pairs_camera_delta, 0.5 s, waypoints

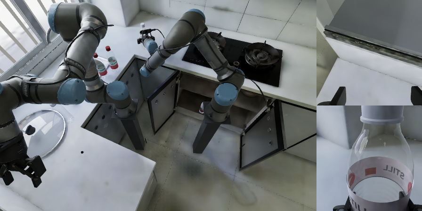R -116 -558 1392, -24 -54 80, 96 -25 11, 62. L -409 240 515, -1 92 40, -100 -4 7, 87. Camera 1723, -4 -52 -85

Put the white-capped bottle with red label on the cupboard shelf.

R: position x=-1 y=-16 z=-26 rotation rx=+0.3 ry=+0.0 rz=+0.0 grip=-40 | L: position x=+0 y=+0 z=+0 grip=+1
